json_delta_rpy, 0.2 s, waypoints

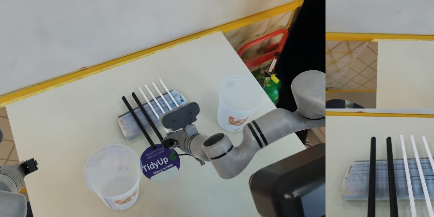R 433 15 50, 61 6 -79, 10 -100 0, 5. L 396 394 267, 57 2 -82, 3 -100 0, 19. Camera 7 233 973, 48 -22 -85, -41 -91 0

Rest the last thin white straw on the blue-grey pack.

{"right": {"position": {"x": -0.7, "y": -1.0, "z": -1.7}, "rotation": {"roll": 0.2, "pitch": 0.2, "yaw": -0.2}, "grip": 0.03}, "left": {"position": {"x": 0.1, "y": -0.1, "z": 0.1}, "grip": 0.31}}
